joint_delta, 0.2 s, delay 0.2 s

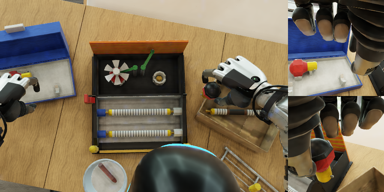R joints -63 -71 20 11 -10 -31 47, 302 -115 165, -26 35 -90, -78 -62 -2, 36, tips -13 -81 137, -13 -131 139, 0 -89 87, 13 -92 84, 29 -94 79. L joints 3 63 -1 -24 3 12 0, 220 245 155, 2 -36 -93, 100 9 -2, 24, tips -7 86 142, -9 122 145, 3 86 87, 16 91 87, 32 92 84. Camera 149 27 879, 16 0 -99, 18 -98 3

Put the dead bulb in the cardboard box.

R461457490701429248479482t500500500m500500500 L353426343499610781573504t500500500i500500500
